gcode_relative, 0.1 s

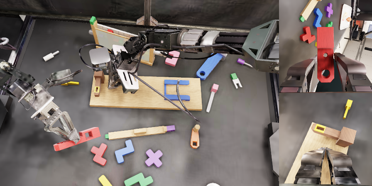R 159 88 27, -23 51 -83, 92 40 -1, 0. L -30 144 106, -48 -71 -52, -22 -47 85, 33. Camera -168 -42 699, 42 5 -90, 11 -99 -1

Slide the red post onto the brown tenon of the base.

T1 G91 G1 X0.2 Y0.0 Z-0.4
T2 G91 G1 X1.8 Y-1.4 Z0.6 A1.2 B2.6 C3.0 S0.0
